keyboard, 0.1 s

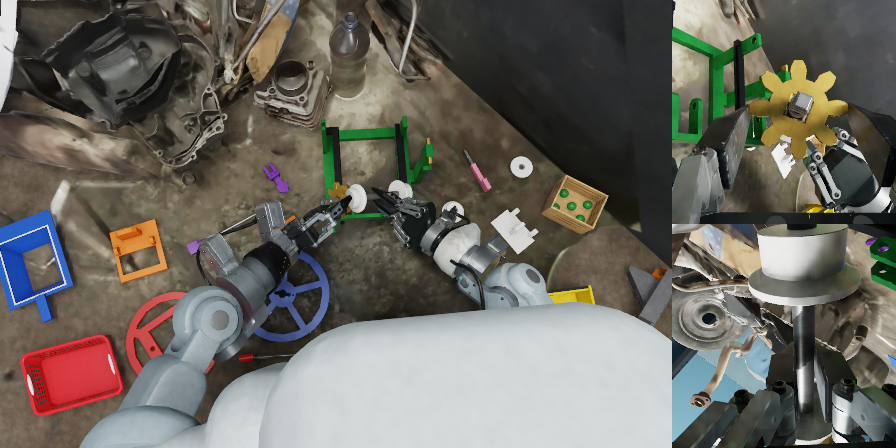R 71 943 266, -72 29 64, -29 70 -65, 12. L 1 889 234, 62 39 68, 57 -82 -4, 62. Camera 1194, 0 98 22, 100 0 0

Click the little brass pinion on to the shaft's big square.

R> x12 L> d1 f1 x42
